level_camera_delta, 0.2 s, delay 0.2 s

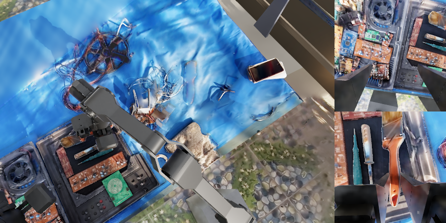R -242 736 196, -35 93 -11, -38 -3 93, 15. L -363 622 -56, -13 97 19, 73 -4 68, 86. Camera 777, 0 94 34, 100 0 0

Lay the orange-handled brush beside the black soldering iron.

R500515498499500498485 L500500500500500500499
